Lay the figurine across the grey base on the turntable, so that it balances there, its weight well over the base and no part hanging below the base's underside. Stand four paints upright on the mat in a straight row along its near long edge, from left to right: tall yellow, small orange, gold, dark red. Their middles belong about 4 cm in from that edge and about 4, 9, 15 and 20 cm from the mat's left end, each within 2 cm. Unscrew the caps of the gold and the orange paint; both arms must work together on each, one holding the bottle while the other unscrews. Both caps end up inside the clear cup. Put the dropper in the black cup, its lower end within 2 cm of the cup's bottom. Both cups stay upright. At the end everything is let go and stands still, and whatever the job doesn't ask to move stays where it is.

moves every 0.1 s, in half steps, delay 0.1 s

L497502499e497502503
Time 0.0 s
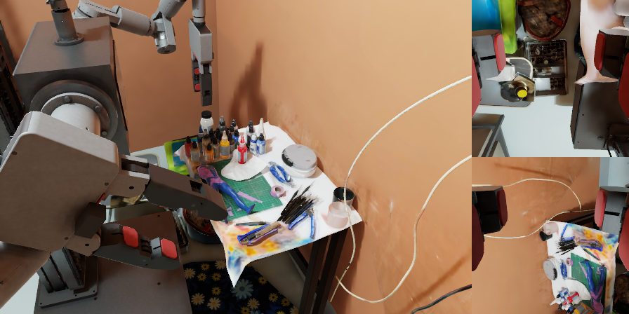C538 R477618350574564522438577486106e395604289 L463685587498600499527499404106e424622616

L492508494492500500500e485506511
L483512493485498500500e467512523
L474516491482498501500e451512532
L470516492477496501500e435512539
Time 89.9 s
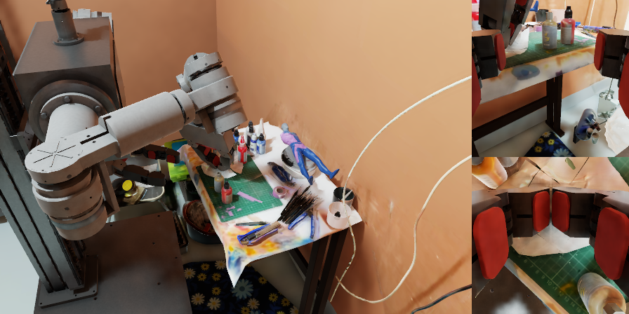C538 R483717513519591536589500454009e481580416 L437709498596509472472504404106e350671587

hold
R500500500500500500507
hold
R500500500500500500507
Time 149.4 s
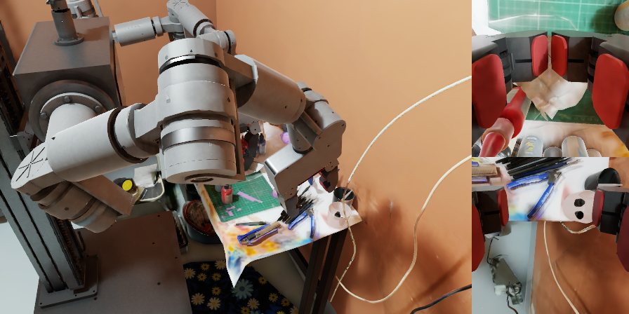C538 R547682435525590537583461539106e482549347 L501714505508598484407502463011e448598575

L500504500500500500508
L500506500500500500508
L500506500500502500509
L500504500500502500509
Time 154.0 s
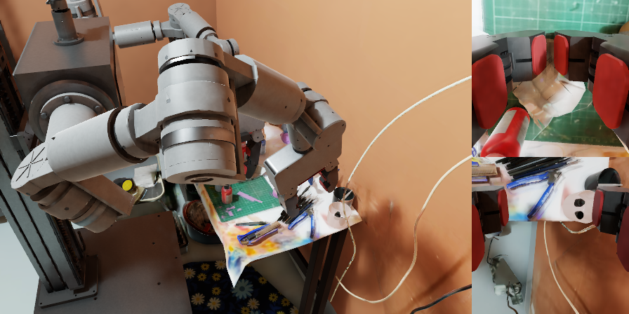C538 R547682435525590537583461539106e482549347 L503719500508599485407502463020e450600568

L501476497
L500468500
L500452500
L500442500
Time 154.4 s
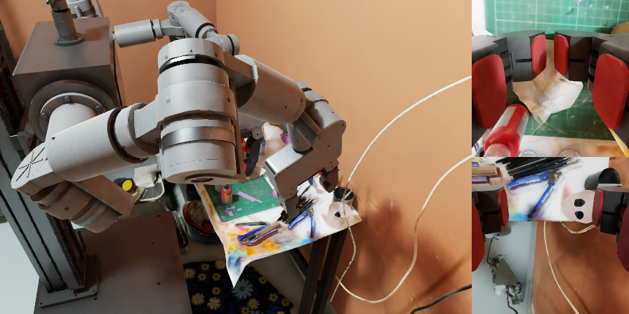C538 R547682435525590537583461539106e482549347 L502714499507599485407501463020e450598567

L502430499
L500422500
L488422495495502497540
L477426493491504497540
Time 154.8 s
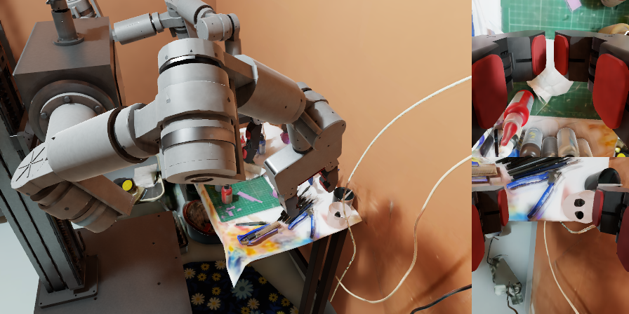C538 R547682435525590537583461539106e482549347 L502698499508598484407501463036e448590569

L468432491486504494540e482488564
L461434489483506493540e478498578
L464440490485506492523
L465448490486504494511
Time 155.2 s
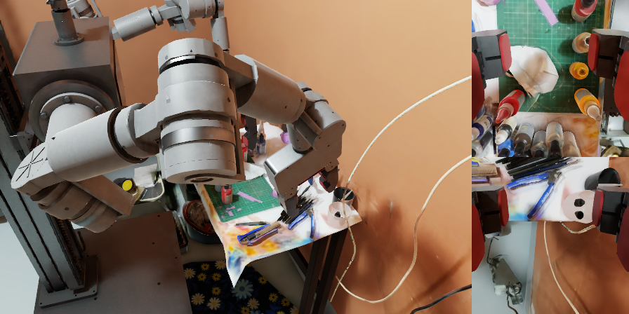C538 R547682435525590537583461539106e482549347 L494684497511596474406502467101e444587581

L482470495493502498500
L497492499
hold
hold
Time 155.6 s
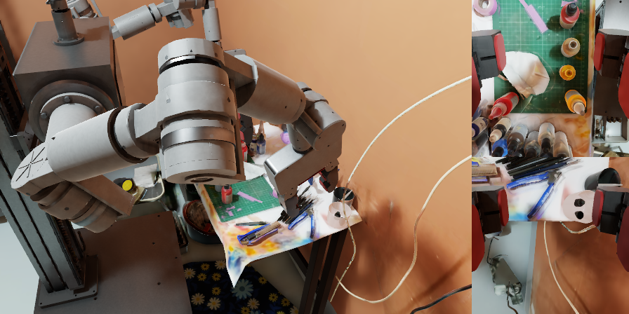C538 R547682435525590537583461539106e482549347 L490678495512594469405502468106e442586587

hold
hold
hold
hold
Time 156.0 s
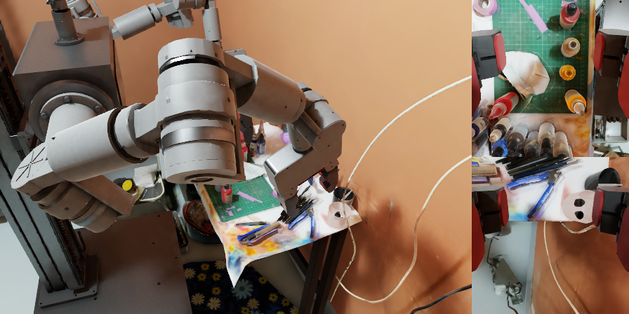C538 R547682435525590537583461539106e482549347 L490678495512594469405502468106e442586587

hold
hold
hold
hold
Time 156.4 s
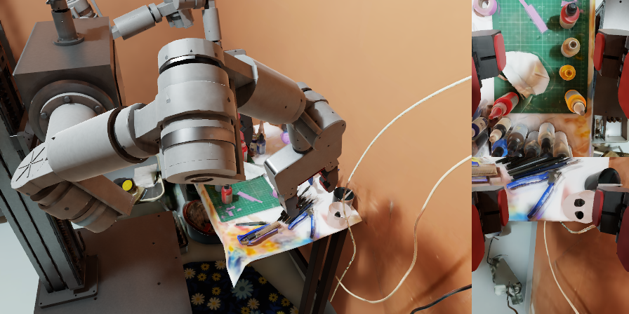C538 R547682435525590537583461539106e482549347 L490678495512594469405502468106e442586587

hold
hold
hold
hold
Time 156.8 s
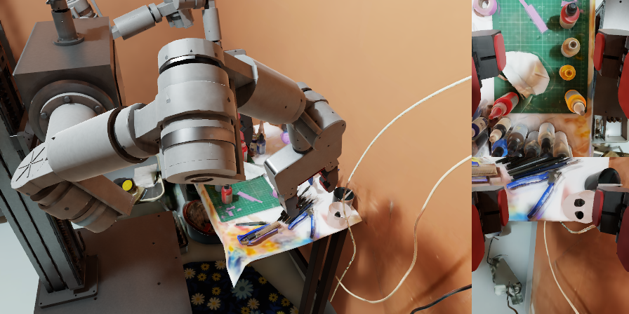C538 R547682435525590537583461539106e482549347 L490678495512594469405502468106e442586587

done
